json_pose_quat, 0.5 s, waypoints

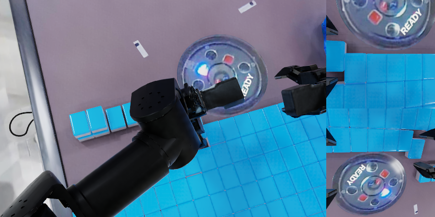R 407 -275 100, 37 34 -86, 92 0 39, 65. L 395 -71 41, 0 -30 -95, -100 -3 1, 66. Camera 158 64 925, 32 -8 -94, -25 -97 0
{"right": {"position": [0.407, -0.275, 0.100], "rotation": [0.019, 0.658, 0.706, 0.261], "gripper": 0.065}, "left": {"position": [0.395, -0.071, 0.041], "rotation": [0.107, 0.711, -0.687, 0.106], "gripper": 0.066}}

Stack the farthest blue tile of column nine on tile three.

{"right": {"gripper": 0.066}, "left": {"position": [0.396, -0.072, 0.024], "rotation": [0.106, 0.705, -0.694, 0.105]}}
